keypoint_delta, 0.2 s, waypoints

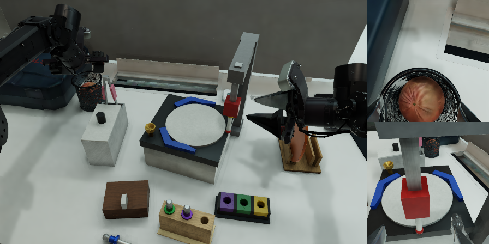R 160 412 464, -87 28 41, 43 0 90, 56. L -293 483 713, -4 81 59, 100 0 6, 69. Camera 606, 0 70 72, 100 0 0

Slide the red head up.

R496501509500496487487497483 L499494501506496506497497505
